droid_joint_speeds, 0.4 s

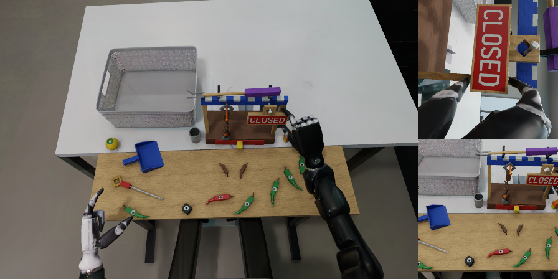R joints -29 -26 20 23 -59 -7 -46, 554 -217 177, 87 46 -16, 15 5 99, 52, tips 2 81 169, 2 149 186, -10 96 122, -27 101 119, -48 106 117. L joints 18 17 8 -27 0 -9 5, 324 255 167, 66 -75 4, 64 60 48, 90, tips -6 75 167, -5 179 170, 7 109 114, 24 112 115, 42 111 114. Camera 146 -12 862, 45 2 -89, -4 -100 -4

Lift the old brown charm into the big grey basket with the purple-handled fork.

[0.20, -0.12, -0.05, -0.33, 0.04, 0.05, 0.16, 0.37, 0.000, 0.000, 0.000, 0.000, 0.000, 0.000, 0.000, 0.000, 0.000, 0.000, 0.000, 0.000, 0.000, 0.000, 0.000, -0.32, 0.11, -0.13, -0.24, 0.17, 0.56, -0.15, 0.20, 0.001, 0.011, 0.001, 0.001, -0.012, 0.004, 0.000, 0.000, 0.000, 0.000, 0.000, 0.000, 0.000, 0.000, 0.000]
